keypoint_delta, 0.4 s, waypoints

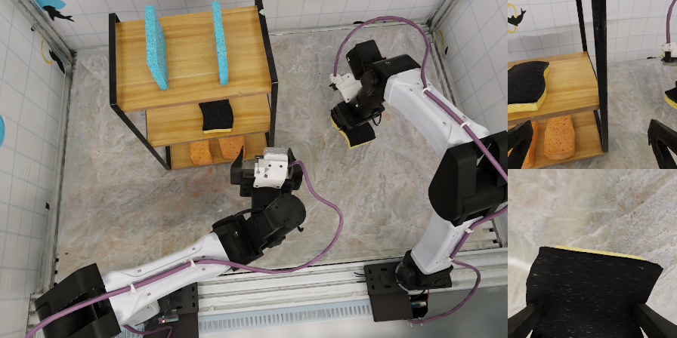R 234 777 388, -8 99 9, 88 3 48, 55. L 18 646 251, 2 23 97, 100 6 -4, 95. Camera 873, -1 95 32, 100 1 0

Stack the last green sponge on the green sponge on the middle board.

R454481474505501531510499492 L545550495510468504500481506
